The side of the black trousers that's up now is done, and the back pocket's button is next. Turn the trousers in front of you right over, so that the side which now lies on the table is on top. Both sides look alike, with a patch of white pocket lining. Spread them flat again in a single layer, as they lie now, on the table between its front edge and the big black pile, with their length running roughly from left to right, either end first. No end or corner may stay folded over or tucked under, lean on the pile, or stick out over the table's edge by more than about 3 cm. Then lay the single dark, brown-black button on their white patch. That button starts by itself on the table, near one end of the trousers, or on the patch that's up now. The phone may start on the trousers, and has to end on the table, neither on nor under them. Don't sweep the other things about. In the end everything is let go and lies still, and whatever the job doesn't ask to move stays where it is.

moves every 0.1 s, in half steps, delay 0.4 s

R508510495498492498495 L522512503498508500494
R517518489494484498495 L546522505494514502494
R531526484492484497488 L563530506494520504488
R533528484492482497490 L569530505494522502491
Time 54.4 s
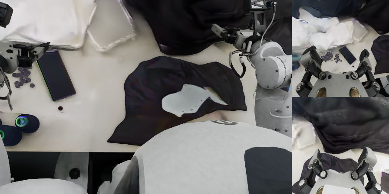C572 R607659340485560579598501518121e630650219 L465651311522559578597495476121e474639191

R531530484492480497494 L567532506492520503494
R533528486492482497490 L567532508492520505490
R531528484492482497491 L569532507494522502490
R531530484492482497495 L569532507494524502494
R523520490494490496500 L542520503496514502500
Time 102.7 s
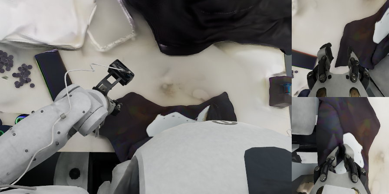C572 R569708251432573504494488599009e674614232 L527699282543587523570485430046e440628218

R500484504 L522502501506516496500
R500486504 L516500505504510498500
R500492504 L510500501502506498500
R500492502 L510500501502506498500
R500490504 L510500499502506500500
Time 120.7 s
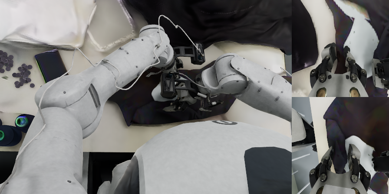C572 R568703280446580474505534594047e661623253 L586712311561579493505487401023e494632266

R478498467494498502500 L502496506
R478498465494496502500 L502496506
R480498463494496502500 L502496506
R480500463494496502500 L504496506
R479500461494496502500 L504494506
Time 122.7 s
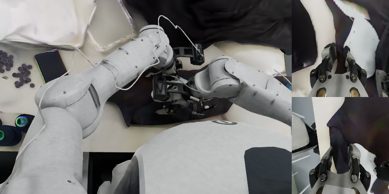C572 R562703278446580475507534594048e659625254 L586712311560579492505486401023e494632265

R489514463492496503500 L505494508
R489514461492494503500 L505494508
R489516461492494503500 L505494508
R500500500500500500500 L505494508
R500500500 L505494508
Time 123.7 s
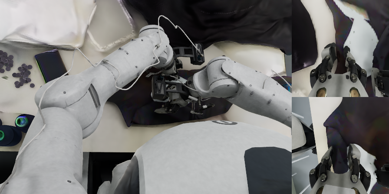C572 R562705279445580476507533594047e658626254 L586712311560579493505487401023e494632266

R502498502 L502496504
R500500500 L502498504
L502498504
hold
hold
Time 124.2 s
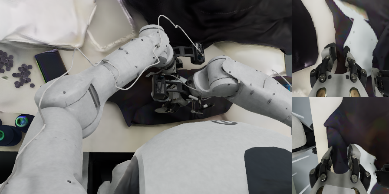C572 R562705279445580476506533594047e658626254 L586712311561579493506487401023e494632266

hold
R502494500 L502498502
R504488502 L502496502
R515480507 L500496504500500500514
R525476510 L500494504500500500512
R549476515 L498494502500500500517
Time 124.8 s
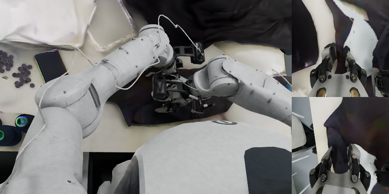C572 R562705280445580475506533594047e659625254 L586712312561579493506487401023e494632266

R565474518 L498494496500502500509
R553480518 L496496494500502500505
R553482516 L496494494
R561480514 L494494494e486494507
R569480517 L494494494e486494507
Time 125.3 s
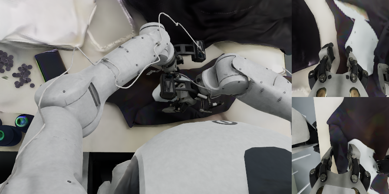C572 R571700280445579474505535594046e663621252 L586710313561579494506488401040e493632266

R568482526504500500504 L492496495
R568484532506498498500 L491494491
R562488534506498498500 L491494491
R555494544508494497500 L491494493498500500505
R556500556510490495500 L489492493498500500505
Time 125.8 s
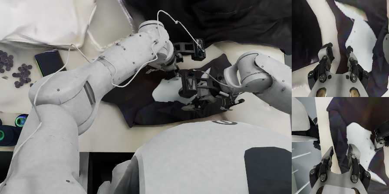C572 R585696281445579473504534594047e670613248 L585708313561579494506488401040e490631267

R550500559512490493500 L489494491
R546500561512490495500 L489494491
R546502565512486495500 L489492491
R548504563512488493500 L487492491
R559500566511484491500e485412579 L487494491
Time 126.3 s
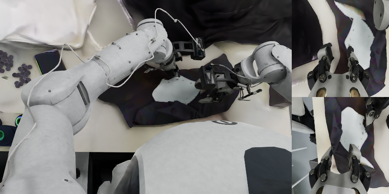C572 R600695290450582473498529596050e672607250 L583705313561579495506488401045e487631267

R563498572511484491500e477420576 L487494491e480494503
R559500566511486491500 L487492491e480494505
R556500564513486491500 L487494491
R552502563511486491500 L487494489
R550502561510486493500e470478538 L487494489
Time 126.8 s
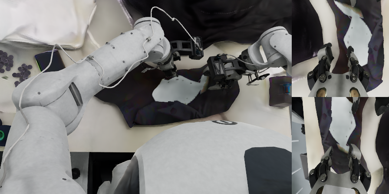C572 R611697303455585473486522596050e669597263 L580702313561579494507488401045e483631266

R544502553510488493500 L489496491498502500505
R537502544510492495500 L491496491
R526500534506492498500 L493496492
R522500529504494498500e474484526 L493498492
R516502523504496498500e474480528 L495500492
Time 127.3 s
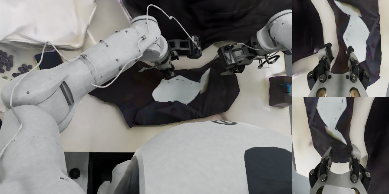C572 R623698317464590476475516595050e662589274 L577700312561579494506488401046e479631267

R519498521504496496500 L495500492
R513498517504496498500 L497500490
R509498515 L497502492
R507498514504498500500e481484517 L495502492
R509500513e477482520 L495502492
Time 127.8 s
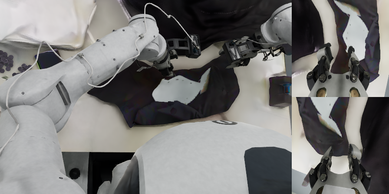C572 R628699322467591477470513594050e657587279 L576699312561579494506488401049e478630266

R515496513502496496500 L497502492
R511496513 L497502492
R503498510 L497502492
R500498506 L497504492
L499504492
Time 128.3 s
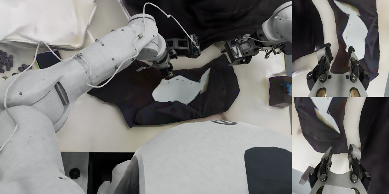C572 R631699325468592478468512594050e653585282 L576698312561579494506488401049e477630266

L500502494
L500502496
hold
hold
hold
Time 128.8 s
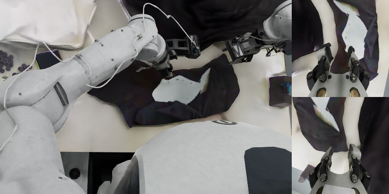C572 R631699326469592478468512594050e653585282 L575698311561579494506488401049e476631266

L473500492498492504500
L447500486498486506500
L433498482499482508500
L433496482499482508500
L433494480498482506500
L457496489498488504500
L457496487498488504500
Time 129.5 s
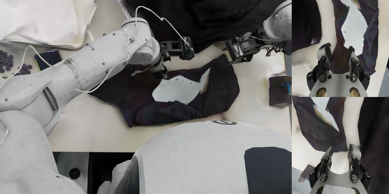C572 R631699326469592478468511594050e653585282 L566699309557582498515487402049e470631262

L445494486500484506500e461504459
L427498483499480508500e453502451
L457498487498486504500
L455498489498488504500
L441496486498484506500
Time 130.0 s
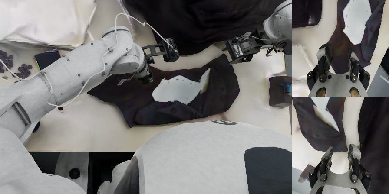C572 R631699326469592478468511594050e653585282 L552699305552585504529487405049e458631254

L425498483499480510500
L455496487500488506500
L463496490500490504500
L459496491498488504500
L455498491498488504500
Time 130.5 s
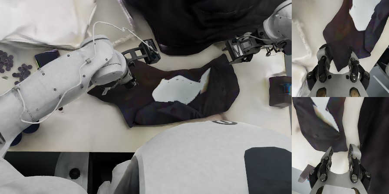C572 R631699326469592478468511594050e653585282 L537699301546588510544488411049e448629246

L465496492500490504500
L474496496500492504500
L480498497500494502500e493500482
L484498499e495500482
L486498497500496502500
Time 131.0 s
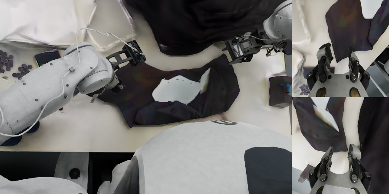C572 R631699326469592478468511594050e653585282 L527698298541590513552489415049e442627240

L486498499
L488498501500496502500
L488498501
L488496501500496500500
L490498501
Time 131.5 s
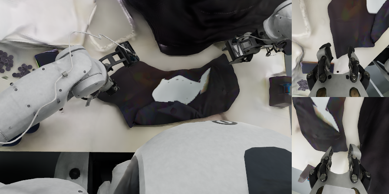C572 R631699326469592478468511594050e653585282 L523698296539591514555489417049e440626237

L496498502
L500498502
L500496504
L500496504
hold
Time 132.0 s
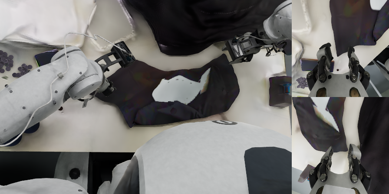C572 R631699326469592478468511594050e652585282 L521698296538591514557489419049e438625235

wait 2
R502520506498498506500 L498520502506498494500
R507538510497496510500 L494538504511496487500
R510534501496496504500 L490534497506496494500
R510534499496498500500 L492530495502498496500
R504532504496498504500 L498530500505498492500
R506536500 L494534496504498494500
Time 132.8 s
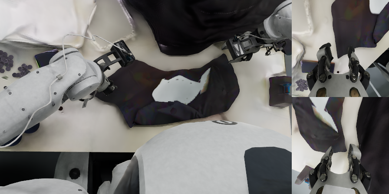C572 R631701328464591477466510593050e650589283 L521701298543588520558490419049e438625234

R508528497496498500500 L495526492502500496500
R504522496e472530506 L498522494
R504520498 L500520494
R506518496 L502516496
R504516496 L504514496
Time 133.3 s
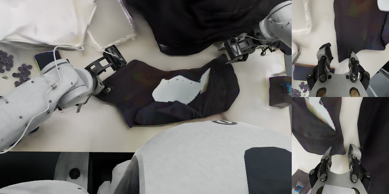C572 R632708329462589474464511593050e643599285 L520707298547585524559490420049e437625231

R502512496 L504512496
R500512496 L504512496
R500514498 L504512496
R500514498 L504512496
R500508498 L504508496
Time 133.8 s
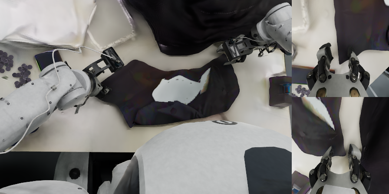C572 R632711329462589474464512592050e639605286 L519710298547585524559490420049e438626230

R498504498 L504506496
L504504496
L504504494
L504504494
L504504496
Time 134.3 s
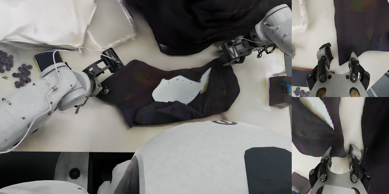C572 R633713328462589474464512592050e638607285 L519712298547585524559490420049e439626230

L504502496
hold
hold
hold
R498504500500500500481 L500502498500500500481
R498506500500500500481 L500506500500500500481
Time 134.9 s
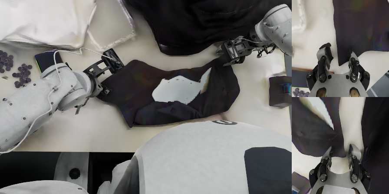C572 R633713328462589474464512592050e638607285 L520712298547585524559490420049e439627230

R498510498500500500460 L498508502500498500460
R496512494500500500465 L494510502500498502466
R495512490498498500477 L498510496498500502478
R495510488498500500486 L500508494498500500490
R495508488498500500486 L500506494498500500490
R497504490496500500486 L499506492498500500490
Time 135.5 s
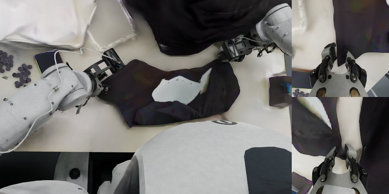C572 R633713330462589475464510593015e638608285 L520712299548584525559490420011e439627230

R500500500500500500490 L500500500
R500500500
R500498498
hold
hold
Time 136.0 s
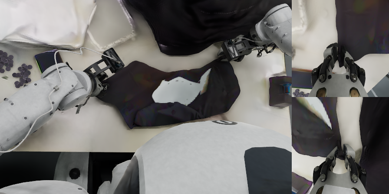C572 R633713330462589475464511593015e638608285 L520712299547585525559490420010e439627231

hold
hold
hold
R501490492 L501492492502502496490
R503478482502502500490 L505480488503504492490
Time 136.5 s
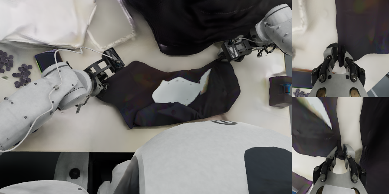C572 R633713330462589475464510593015e640605285 L520712299547585524559490420010e439626230

R502462474506504500490 L507466480505506486490
R502450470508506499490 L509456477507508482490
R498440466506506500490 L506450474505510482490
R497436462506506500490 L506446470505512482490
R499430454506508500489 L504436470503516484490
R502428444504508500491 L500430468501518486491
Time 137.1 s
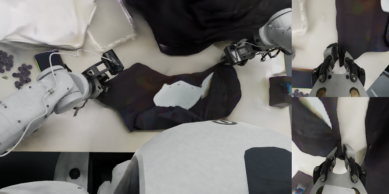C572 R635708323464591479466509594015e650593282 L521707295556579525555488417010e435623228

R502424442502508500491e554428432 L498424474501518486491
R502424444502508500491e547434427 L498426470501518486491
R506424443504508498491 L498426470501518486491e475456488
R504424442504510498491 L498426468501518488491e479458487
R500426442502510500491e536464403 L498426468499518490491
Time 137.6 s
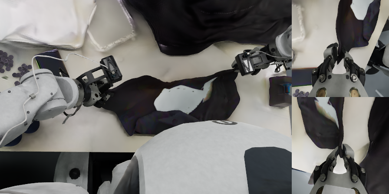C572 R636692311465592484473506596010e667575267 L523691285570570515539481410010e428613225

R498428444502508500491e520456414 L500428464495518490491
R506432439498508498491 L499432462493516492491
R506434437496508498491 L499436460492514497491
R508436435496508498491e462390470 L499436456492516497491
R509436431494508496491e443374482 L501436456492516497491
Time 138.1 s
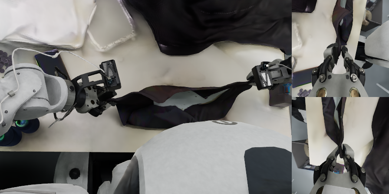C572 R637674294466593487481507598010e675561247 L523674275579562500521474406010e422602223

R515438425490508495491 L501438456492516497491
R513440427492508497491 L501436454492516497491
R511440429494508496491e426408467 L501436454492516497491
R509438429494508496491e410406474 L501436454492516497491
R513442429492508495491 L501440458492516497491
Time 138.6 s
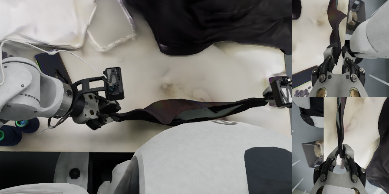C572 R637658277465592483488513598010e668540235 L523658262580558483506464407010e419590223

R512446435492508497491 L501444460492516499491
R509460453496506496491e431454483 L500458472496510498491
R506474472e432460509 L501470482498506498491
R509490479 L503482486
R505498492 L502492498
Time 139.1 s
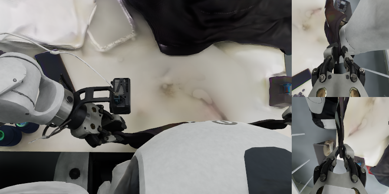C572 R638643259465591479495521598010e652522227 L523643249578553466492454411010e417581223

R504500498 L500496502
R504500500 L500496502
R504500500 L500496502
R504500498
R504500500
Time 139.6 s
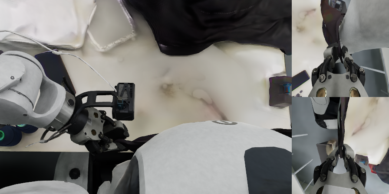C572 R638639255466592479496521598010e643517225 L523640247577552463490453412010e417578223

hold
hold
hold
hold
hold
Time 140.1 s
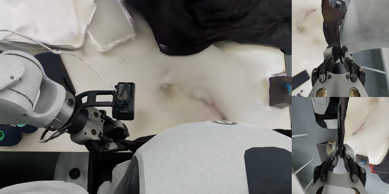C572 R639640255466592479496521598010e643516225 L523640247577552463490453412010e417578223

hold
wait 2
R503514520 L501516520504498500491
R505530538 L505530540506494502491
R505540550e518520583 L508540554506490502491
R506544554e512524591 L508542558506488502491
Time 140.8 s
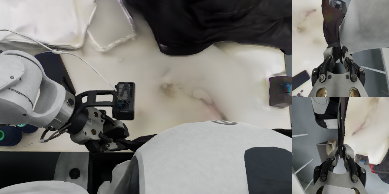C572 R639639255466592479497521598010e644517227 L523640247578552463490453412010e417580223

R505542550 L508540554506488502491
R505542552498498500491 L506542554506490502491
R506544556 L506544556506490502491
R506544554500498502491 L508544556506490502491
R501546552e508540562 L506546554506488502491
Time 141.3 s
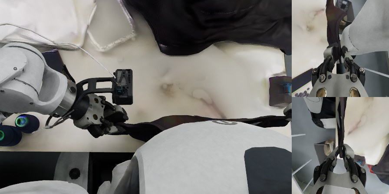C572 R641649267466592480497521598010e648522241 L524649259579555473497459409010e419590225

R499550552502498500491e504540564 L504550556506488502491
R499548546 L501548552506488502491
R495550544502500502491 L499548550506488504491
R491554547 L497552550506488506491
R493552543502498502491 L497552548504488504491
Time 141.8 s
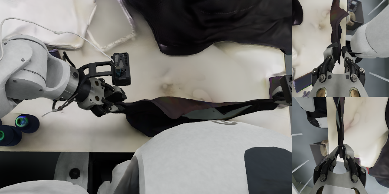C572 R642660282466592480495519598010e653532256 L525660274580558484506466406010e423602228

R493552545 L497552548504490504491
R493554547502498500491 L497554548506490506491
R491552547502498502491 L497550546506490506491
R491552547502498502491 L497550544504490506491
R491552549502496502491 L497552546505488508491
